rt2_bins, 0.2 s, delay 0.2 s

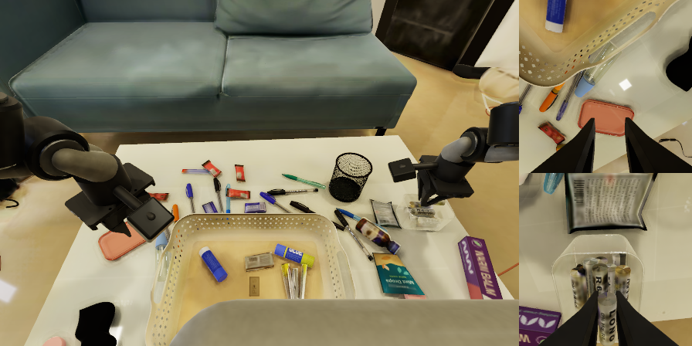R 423 -318 69, 0 0 -100, 100 -8 0, 14. L 298 270 157, -2 0 -100, -82 57 1, 24. Base. Camera 65 61 529, 69 -1 -72, 0 -100 1

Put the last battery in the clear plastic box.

0 128 128 126 128 128 128 173 128 128 128 128 128 128 186 128 128 128
